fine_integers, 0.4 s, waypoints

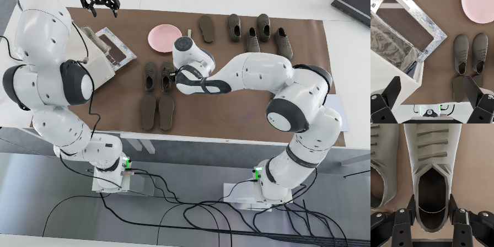R 407 68 64, 10 2 -99, 10 -99 -1, 44. L 555 409 332, -8 -3 -100, 0 -100 3, 88. Camera -180 20 1085, 33 2 -94, 6 -100 0
40728,6753,6440,-31185,-1548,-1553,4414,55525,40939,33174,31059,-83,-1167,8830

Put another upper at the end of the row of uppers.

41553,6873,3927,-31296,-1218,-2137,444,55525,40938,33175,31060,-83,-1166,8840
